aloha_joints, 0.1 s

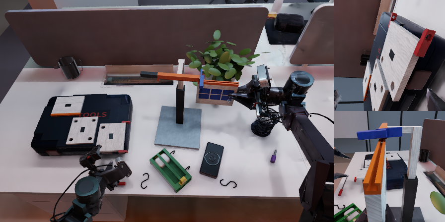R joints -7 117 96 29 -90 6, 483 -173 295, 9 100 -1, 100 -9 1, 11. L joints -26 58 15 28 -29 65, 322 250 137, 96 7 -26, -22 -33 -92, 81. Camera 4 -4 815, 61 6 -79, 5 -100 -3
[-0.448, 1.011, 0.261, 0.482, -0.502, 1.136, 0.92, -0.128, 2.036, 1.675, 0.505, -1.579, 0.100, 0.13]

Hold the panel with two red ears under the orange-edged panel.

[-0.448, 1.011, 0.261, 0.482, -0.502, 1.136, 0.91, -0.114, 2.033, 1.669, 0.508, -1.564, 0.096, 0.00]
